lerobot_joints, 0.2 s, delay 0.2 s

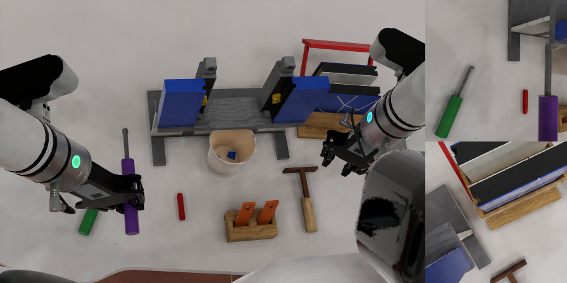R joints 51 86 41 98 62 -81 -82, 283 -159 94, 3 0 -100, -48 -88 -2, 26. L joints -30 -55 149 107 -104 -36 -29, 214 163 137, -1 -50 -87, 4 -87 50, 17. Camera -2 201 860, 38 -20 -90, -8 -98 18
{"right_j1.pos": 50.7, "right_j2.pos": 86.1, "right_j3.pos": 41.4, "right_j4.pos": 98.2, "right_j5.pos": 62.4, "right_j6.pos": -80.9, "right_j7.pos": -82.5, "right_grip.pos": 43, "left_j1.pos": -30.1, "left_j2.pos": -55.2, "left_j3.pos": 149.2, "left_j4.pos": 106.9, "left_j5.pos": -104.4, "left_j6.pos": -35.6, "left_j7.pos": -28.7, "left_grip.pos": 27}

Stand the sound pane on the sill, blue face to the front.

{"right_j1.pos": 52.6, "right_j2.pos": 83.7, "right_j3.pos": 48.0, "right_j4.pos": 91.3, "right_j5.pos": 67.3, "right_j6.pos": -84.2, "right_j7.pos": -73.8, "right_grip.pos": 43, "left_j1.pos": -30.1, "left_j2.pos": -55.2, "left_j3.pos": 149.2, "left_j4.pos": 106.9, "left_j5.pos": -104.4, "left_j6.pos": -35.6, "left_j7.pos": -28.7, "left_grip.pos": 0}
